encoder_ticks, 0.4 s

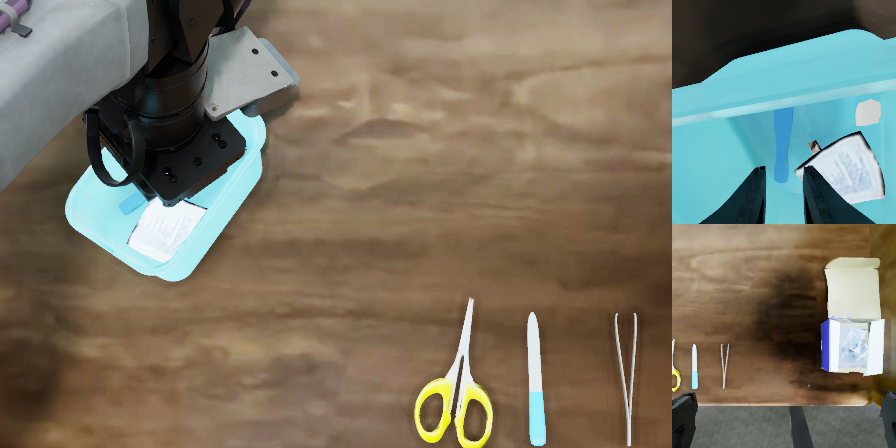R joints 15 75 92 -80 8 13, 275 -260 309, 46 -2 -89, -1 -100 2, 90. L joints -22 133 107 -70 -11 25, 401 181 42, -3 22 -97, -75 -65 -13, 18. Camera 148 -2 700, 30 8 -95, 2 -100 -8
2217,2902,3094,1138,2137,2197,90,1792,3561,3265,1248,1919,2333,18

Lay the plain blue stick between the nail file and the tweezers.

2217,2902,3094,1138,2137,2197,90,1789,3582,3238,1323,1920,2336,17
